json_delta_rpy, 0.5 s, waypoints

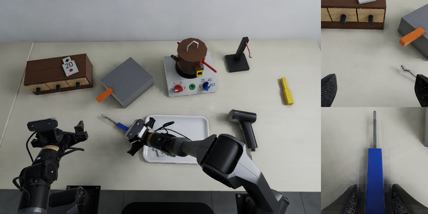R 266 158 12, 38 73 -58, 88 -47 -1, 41. L 222 342 179, 78 14 -61, 18 -98 1, 92. Camera 0 -1 855, 41 5 -91, 5 -100 -3

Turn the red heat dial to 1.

{"right": {"position": {"x": 42.8, "y": -89.1, "z": 49.6}, "rotation": {"roll": -1.7, "pitch": 1.3, "yaw": -20.3}, "grip": 0.53}}
